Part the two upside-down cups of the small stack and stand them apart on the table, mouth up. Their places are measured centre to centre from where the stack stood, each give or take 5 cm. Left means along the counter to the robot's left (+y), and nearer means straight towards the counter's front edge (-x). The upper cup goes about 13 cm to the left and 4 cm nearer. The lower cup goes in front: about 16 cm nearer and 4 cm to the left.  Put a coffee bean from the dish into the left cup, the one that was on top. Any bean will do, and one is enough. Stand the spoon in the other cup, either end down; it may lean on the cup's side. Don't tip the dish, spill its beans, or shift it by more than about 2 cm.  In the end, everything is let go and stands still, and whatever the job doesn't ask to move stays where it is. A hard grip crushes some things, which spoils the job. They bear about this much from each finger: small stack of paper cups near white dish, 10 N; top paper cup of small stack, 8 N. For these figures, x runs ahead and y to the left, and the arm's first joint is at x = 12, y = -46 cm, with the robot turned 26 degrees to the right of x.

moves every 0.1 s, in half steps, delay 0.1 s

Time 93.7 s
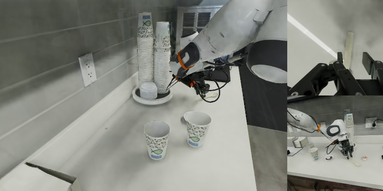C528 R573613457531594515457500590036e569511335

hold
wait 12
R501504494500504500500
R501510492
R501512492500506500500
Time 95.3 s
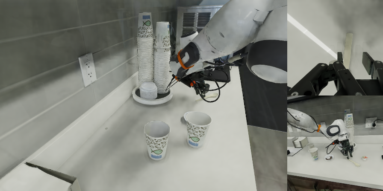C528 R573613457531594515457500590036e569511335

R501516492500506498500
R501522492500506498500
R501522494500506498500
R501522494500506498500
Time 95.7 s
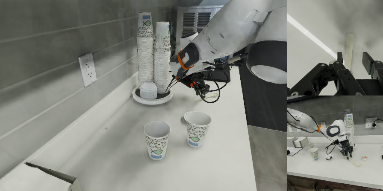C528 R573615456530594514457500590036e569511335

R501522496500506498500
R502522498502506498500
R500524500502506498500
R500524502502506500500
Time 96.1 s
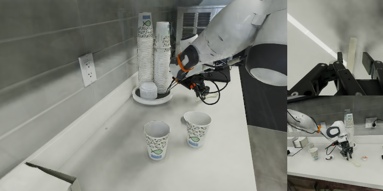C528 R573616455531594514457501591036e569512335

R498526502502506500500
R499526504
R499526506
R500500500500500500500
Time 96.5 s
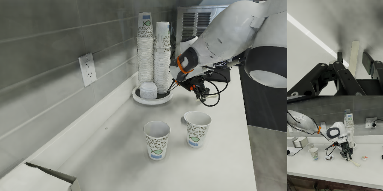C528 R573618455531594513458501591036e569513335

hold
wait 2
R500500500500500500464
R500500500500500500464
R500500498500500500467
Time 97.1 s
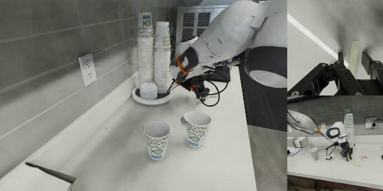C528 R573618455531594514458501591024e569513335

R502502498498500500476
R501502496498500500485
R501502496498500500489
R501502496498500500489
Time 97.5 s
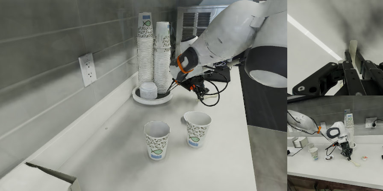C528 R573618455530594514458501591011e569512335

R501502496498500500489
R501502496
R501502496
R501502496
R501502496
R501484496
R501466496
R501426496
R500384500
R500394500
R497422496
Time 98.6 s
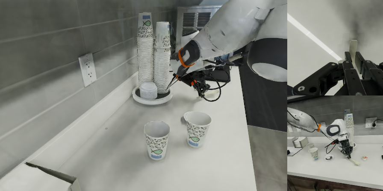C528 R573608456529595512458501591011e570509335

R499458494
R505482495503500494490
R504492497503500494490
R502494502503500495490
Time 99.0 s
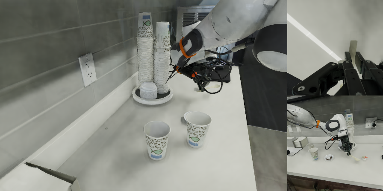C528 R573604454529595512457502590011e571505333

R503494506
R503496508
R503500508
R501502508
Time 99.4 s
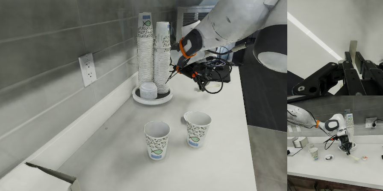C528 R573603454530595513457501590011e570505332

R499504506
R497502505
R497500505
R495500505
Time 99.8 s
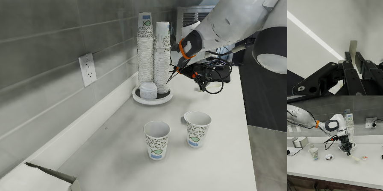C528 R574603454531594513458502591011e570506332

R495498507
R497500505
R499500504
hold
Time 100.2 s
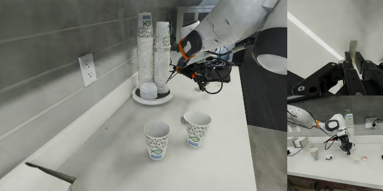C528 R573603455531594513458501591011e570506332

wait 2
R492462489497500508490
R487424478494500515490
R478396455486500530490
R468380428476500546490
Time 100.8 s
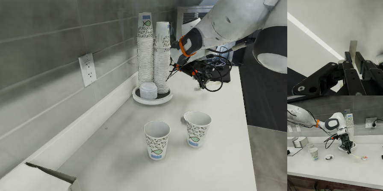C528 R573596456529595514459499591011e572502331

R460382403470498557490
R458390387466498563490
R454402373467496565490
R449414364467496565490
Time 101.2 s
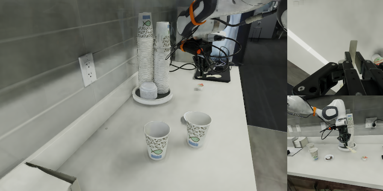C528 R568579447506600504461499592011e580487327

R443424354469494565490
R441430351469494565490
R443440354470494561490
R446450360472494558490
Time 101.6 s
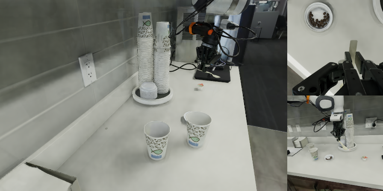C528 R562567432480598493461499592011e592473321

R454460375475494552490
R455464377477494550490
R455466377477494550490
R456470385478494547490
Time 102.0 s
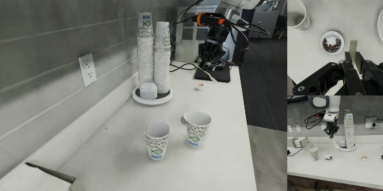C528 R556561419462591484461500592011e605464317

R454472385479496549490
R452476384479498551490
R454478387478498547490
R453480377475496550490
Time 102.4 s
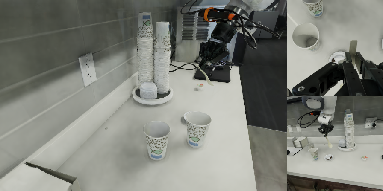C528 R552558408446582479461499592011e623459316

R450476374475496552490
R453478381478496547490
R453480381482496543490
R451484382483498541490
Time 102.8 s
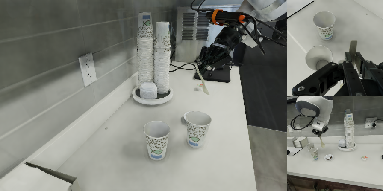C528 R546556394432567471461501592011e644458320

R454488385485498538490
R458504387490498528490
R460516388495498519490
R471514411498498512490
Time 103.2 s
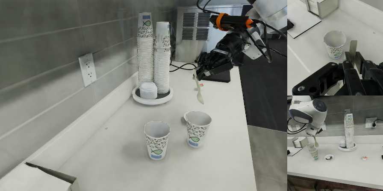C528 R540556381424556467461501592011e653460321

R483538438499496508490
R497562462501498508490
R501558476501498506490
R501576482
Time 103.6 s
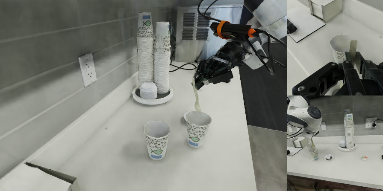C528 R539562375422554467461501592011e653460322

R500586484
R498582484
R499580480
R497570480500494500490
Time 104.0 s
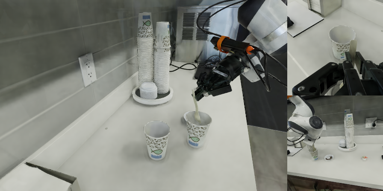C528 R540573376422554468462501593011e646460325

R496558482500494502490
R494546485501496504490
R492536487501498506490
R490532485499498506490
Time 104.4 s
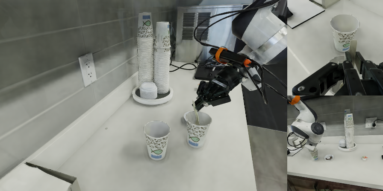C528 R541581376423556468461500592011e642461329

R490528483497498506490
R490526483497496506490
R489526481497496506490
R491528481499496506490
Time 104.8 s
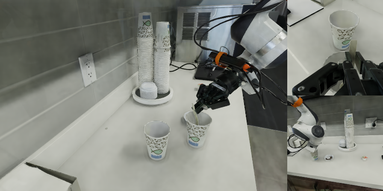C528 R541583376423555468462500593011e643463333

R491528481499494504490
R491522479499494504490
R491518479499494504490
R491514479499494504490
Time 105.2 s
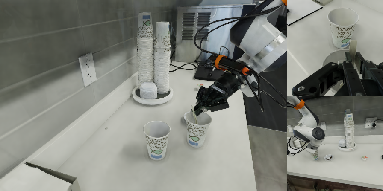C528 R540585376422554468463500593011e645464335

R493512479500494502490
R493512479500494502490
R493512479500494502490
R495510480
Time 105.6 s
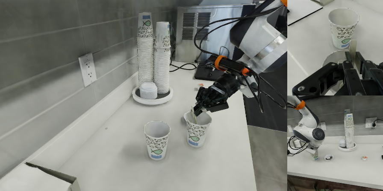C528 R540586376422554468462500592011e645465336

R498510484
R501508490
R503504495
hold
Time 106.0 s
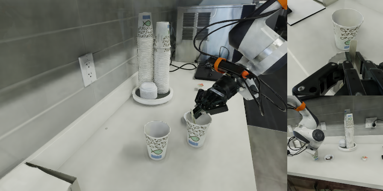C528 R539587374422553466460500592011e646466338

hold
hold
hold
R502500500500500498520
R502500500500500498520
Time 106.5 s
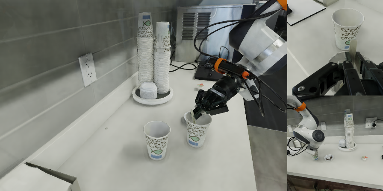C528 R539587374422553466460500592011e646466338

R502500500500500498520
R502500500500500498512
hold
hold
